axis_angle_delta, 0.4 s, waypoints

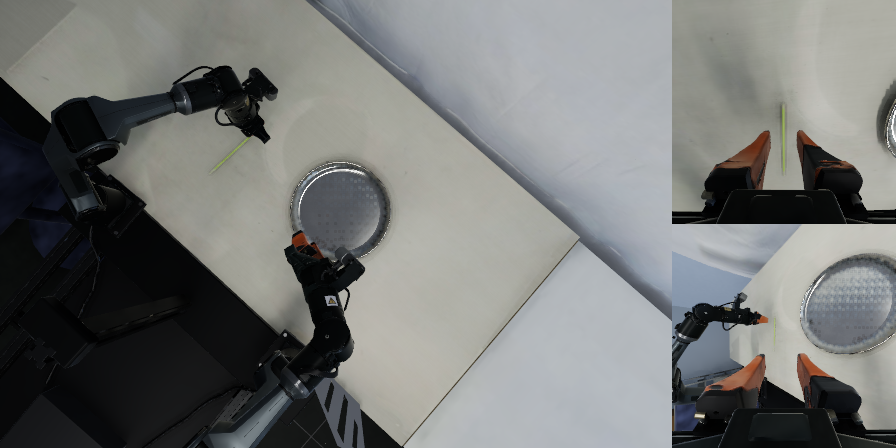R 248 -154 230, 39 68 -62, -4 -66 -75, 45. L 374 155 74, -1 1 -100, -11 -99 0, 34. Camera 269 -214 1057, 6 5 -100, 65 -76 0

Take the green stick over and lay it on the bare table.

right position: 0.0 0.0 0.0; rotation: 0.46 0.56 -0.69 0.1; gripper: 4.5
left position: 0.2 -0.1 1.1; rotation: -0.54 -0.74 0.40 0.9; gripper: 3.6
